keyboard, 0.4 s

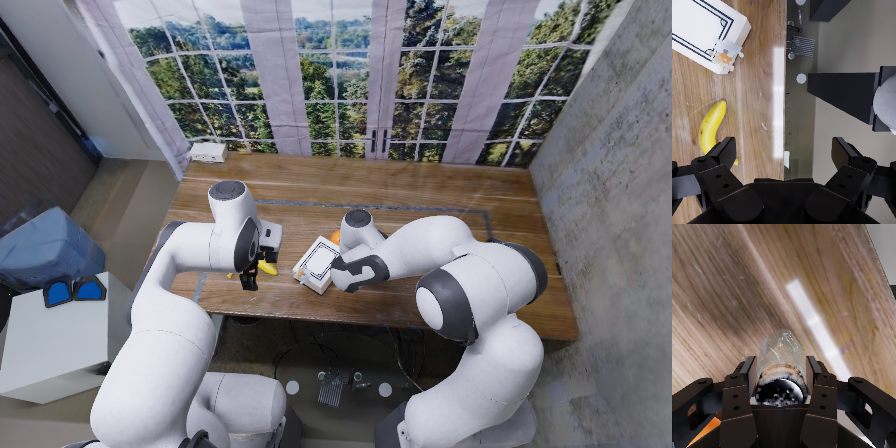R 61 1092 526, -1 100 0, -57 -1 -82, 43. L -203 871 422, 1 100 -6, -6 -6 -100, 85. Camera 1156, 1 83 55, 100 -1 0

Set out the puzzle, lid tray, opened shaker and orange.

R> r2 x40
